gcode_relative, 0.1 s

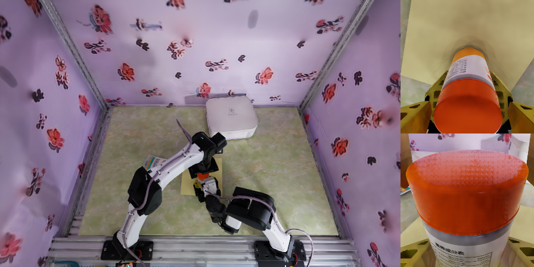R 285 0 42, 93 32 -17, 33 -94 2, 52. L 291 1 108, 1 0 -100, 32 -95 1, 63. Camera -83 17 985, 55 0 -83, 0 -100 0

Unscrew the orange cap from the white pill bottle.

T1 G91 G1 X0.0 Y0.0 Z0.0 A0.0 B0.0 C0.0 S35.0
T2 G91 G1 X-0.3 Y0.0 Z0.2 A-0.2 B0.1 C0.3 S60.4
